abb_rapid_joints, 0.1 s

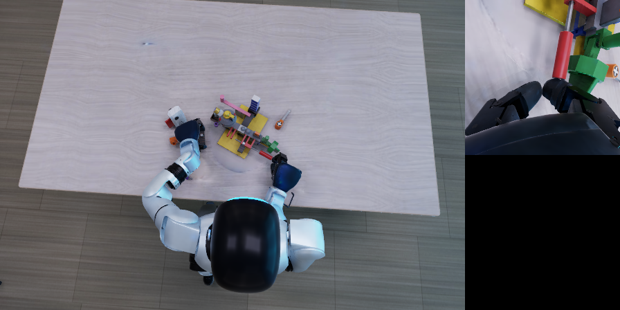R joints 8 -5 29 -8 -63 40 -41, 231 -119 32, 52 21 -83, 85 -24 47, 0, tips -14 88 123, -12 94 121, -51 51 54. L joints -37 40 -46 9 -2 49 20, 323 144 15, 4 -35 -94, 99 15 -1, 50, tips 6 53 128, 6 112 134, 43 43 56. Camera 31 27 996, 23 1 -97, 3 -100 0
T_ROB_R: MoveAbsJ [7.8,-4.7,29.4,-8.0,-62.6,40.1,-40.7], vmax, fine, tool0;
T_ROB_R: g_MoveTo 0.0;
T_ROB_R: Set_thumb [-13.6,87.5,122.8];
T_ROB_R: Set_index [-12.2,93.5,121.5];
T_ROB_R: Set_middle [-51.3,50.9,53.5];
T_ROB_L: MoveAbsJ [-37.4,39.6,-45.8,8.7,-2.3,49.0,20.2], vmax, fine, tool0;
T_ROB_L: g_MoveTo 49.7;
T_ROB_L: Set_thumb [5.7,52.5,128.0];
T_ROB_L: Set_index [6.2,112.0,134.3];
T_ROB_L: Set_middle [42.7,42.5,56.4];

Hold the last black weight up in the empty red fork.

T_ROB_R: Set_thumb [-13.6,87.9,122.5];
T_ROB_R: Set_index [-12.3,93.8,121.6];
T_ROB_R: Set_middle [-51.3,50.9,53.4];
T_ROB_L: MoveAbsJ [-37.4,39.7,-45.8,8.6,-2.3,49.0,20.0], vmax, fine, tool0;
T_ROB_L: g_MoveTo 2.8;
T_ROB_L: Set_middle [42.7,42.5,56.3];
